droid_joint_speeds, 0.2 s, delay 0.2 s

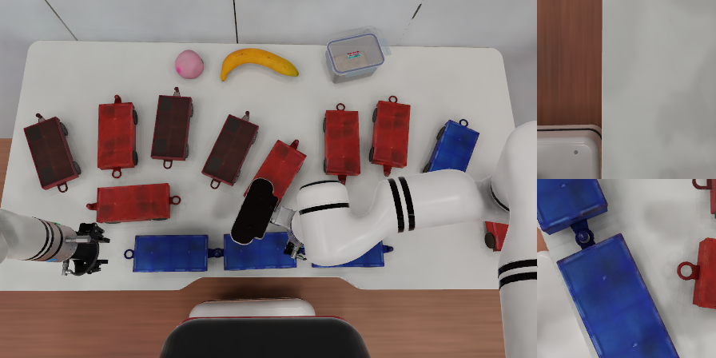R joints 71 91 -154 -105 -112 -75 209, 234 -85 109, 5 0 -100, 92 -38 5, 34. L joints -34 -53 149 115 106 55 34, 209 281 111, 0 -8 -100, 100 0 0, 35. Camera 149 -8 858, 25 -3 -97, -2 -100 3

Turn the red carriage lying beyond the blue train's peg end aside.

[-0.70, -0.70, 0.17, -0.20, -0.14, 0.08, -0.04, 0.46, 0.00, 0.00, 0.00, 0.00, 0.00, 0.00, 0.00, 0.45]
